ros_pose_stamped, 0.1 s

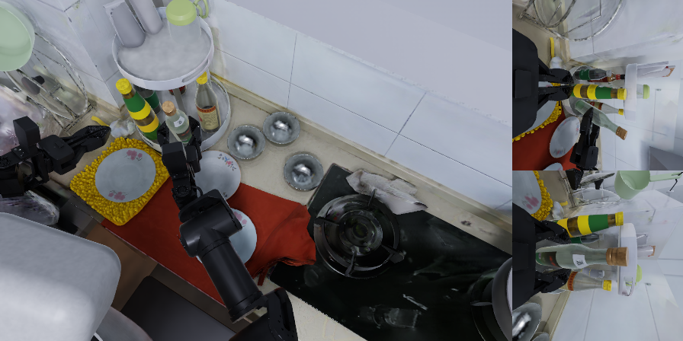R 537 236 141, 73 66 -15, 67 -74 3, 55. L 411 374 151, 92 -13 -37, -14 -99 0, 0. Camera 175 -227 974, 37 22 -90, 52 -86 0
right_pose: {position: {x: 0.5369, y: 0.2358, z: 0.1411}, orientation: {x: -0.704, y: -0.282, z: -0.611, w: 0.227}}
right_gripper: {position: 0.0551}
left_pose: {position: {x: 0.4111, y: 0.3737, z: 0.1507}, orientation: {x: 0.825, y: -0.058, z: 0.561, w: 0.041}}
left_gripper: {position: 0.0000}

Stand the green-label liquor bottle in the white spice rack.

right_pose: {position: {x: 0.5386, y: 0.2412, z: 0.1258}, orientation: {x: -0.720, y: -0.290, z: -0.589, w: 0.225}}
right_gripper: {position: 0.0150}
left_pose: {position: {x: 0.4112, y: 0.3734, z: 0.1508}, orientation: {x: 0.825, y: -0.058, z: 0.561, w: 0.041}}
